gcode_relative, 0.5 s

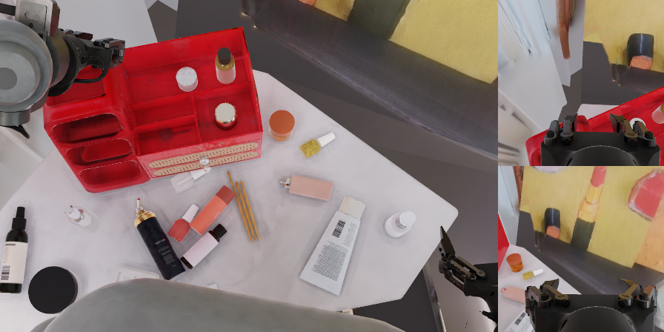R 303 -336 240, 80 20 -56, 26 -97 2, 89. L 473 253 309, 58 -3 -82, -4 -100 0, 51. Camera 108 -32 1107, 26 5 -97, 18 -98 0

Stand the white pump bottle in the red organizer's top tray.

T2 G91 G1 X0.0 Y58.0 Z14.7 A-0.4 B-6.4 C-9.1 S51.1
